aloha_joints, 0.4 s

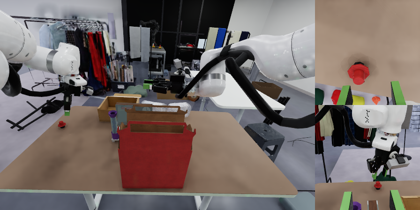R joints -5 17 29 -107 97 114 -124, 567 54 309, 0 100 0, 100 0 0, 46. L joints -23 21 29 -97 2 109 70, 612 485 111, -15 21 -97, -89 -45 4, 48. Camera -19 17 532, 87 -3 -49, -1 -100 6
[-0.400, 0.372, 0.512, -1.696, 0.043, 1.898, 1.215, 0.55, -0.080, 0.291, 0.510, -1.873, 1.691, 1.987, -2.159, 0.52]

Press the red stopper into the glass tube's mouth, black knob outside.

[-0.416, 0.493, 0.535, -1.587, 0.157, 1.843, 1.132, 0.57, -0.080, 0.291, 0.510, -1.873, 1.691, 1.987, -2.159, 0.52]
